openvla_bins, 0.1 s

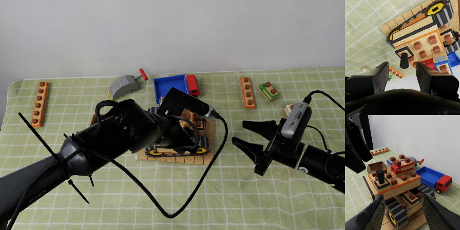R 161 42 580, -79 -34 51, 57 -71 42, 46. L 16 44 587, 35 13 93, -81 -45 37, 43. Camera 711, -5 -54 -84

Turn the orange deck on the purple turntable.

128 128 128 128 128 128 116 128 128 128 128 128 128 108
